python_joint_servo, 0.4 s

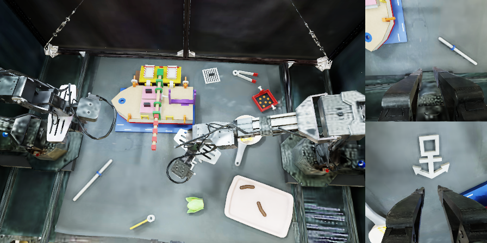R joints 1 17 9 0 63 -57, -9 -60 70, 0 -2 -100, 51 86 -2, 18. L joints -1 -39 32 1 84 -1, 9 278 243, 0 -20 -98, -100 1 0, 15. Camera -208 -18 899, 35 2 -94, 6 -100 0
right.servo_j([0.017, 0.300, 0.162, 0.002, 1.108, -0.995])
right.gripper.move(0.018)
left.servo_j([-0.012, -0.686, 0.567, 0.010, 1.463, -0.016])
left.gripper.move(0.015)

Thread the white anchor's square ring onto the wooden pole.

right.servo_j([0.033, 0.322, 0.141, 0.001, 1.101, -1.040])
left.servo_j([-0.006, -0.657, 0.575, 0.010, 1.459, -0.019])
